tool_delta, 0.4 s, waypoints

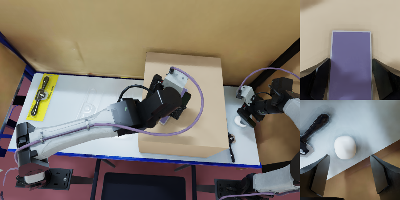R 455 802 285, -30 92 26, 62 -2 79, 76. L 90 606 282, 50 48 72, 82 0 -57, 76. Camera 860, 2 91 40, 100 -3 0

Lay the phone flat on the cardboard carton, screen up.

R498494499502499501499 L474510507500495502474
